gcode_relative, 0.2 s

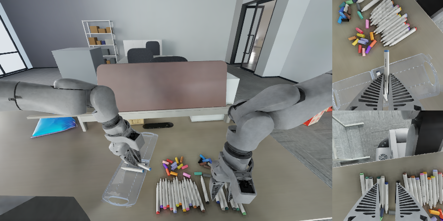R 23 -161 57, 1 1 -100, 7 100 1, 44. L 147 160 86, 11 -20 -97, -86 47 -19, 11. Base. Camera -240 25 568, 87 2 -50, 1 -100 -1

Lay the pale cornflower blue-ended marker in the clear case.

T1 G91 G1 X-7.2 Y-3.1 Z-19.2 A0.0 B0.6 C0.2 S44.7
T2 G91 G1 X-1.8 Y27.9 Z-8.7 A6.5 B4.0 C12.6 S0.0
